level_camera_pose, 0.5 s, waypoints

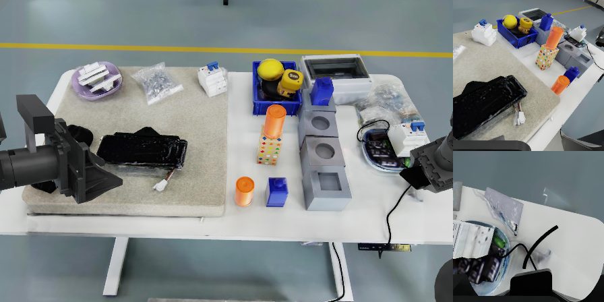R 455 586 331, 41 88 23, 26 13 -96, 49. L -225 469 271, 71 48 52, 68 -24 -69, 74. Camera 687, 0 82 57, 100 0 0
R614646333541588523526513404049 L444617318571548552568476431074

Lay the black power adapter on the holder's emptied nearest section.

R573636335539586533542515410006
